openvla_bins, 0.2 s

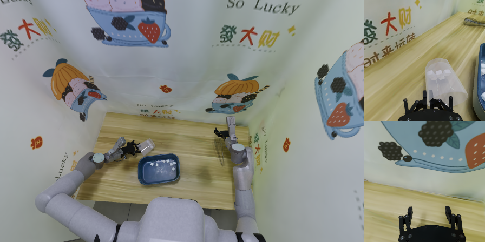R 246 51 1142, -9 -43 90, 99 -10 6, 70. L -273 156 1199, 73 -26 63, 58 72 -38, 5. Camera 1181, 0 -46 -89

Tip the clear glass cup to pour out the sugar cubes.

128 128 128 128 128 128 255 128 128 128 128 128 128 0
